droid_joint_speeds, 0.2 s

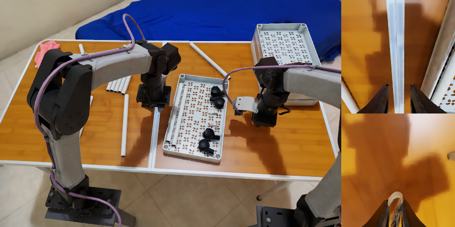R joints 17 106 64 -49 -1 -61, 299 -217 44, -1 1 -100, 98 -20 -1, 12. L joints -31 114 84 -63 0 -32, 304 128 75, -5 3 -100, 2 -100 -4, 21. Camera -78 0 731, 49 10 -87, 11 -99 -5

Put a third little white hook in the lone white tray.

[0.14, 0.03, 0.21, -0.19, 0.02, 0.12, 1.00, 0.20, -0.25, -0.26, 0.05, 0.01, 0.09, 0.55]
